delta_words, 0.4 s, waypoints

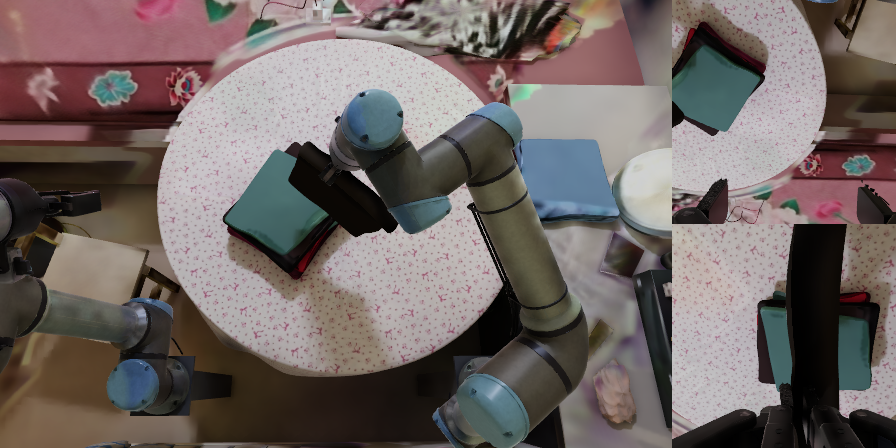R 28 771 411, -11 95 30, -63 17 -76, 9. L -394 631 269, 1 87 49, -100 1 -1, 88. Camera 1355, 2 94 34, 100 -2 0

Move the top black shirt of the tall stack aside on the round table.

R right 10 away 11 ccw 3 tipleft 1 close 9
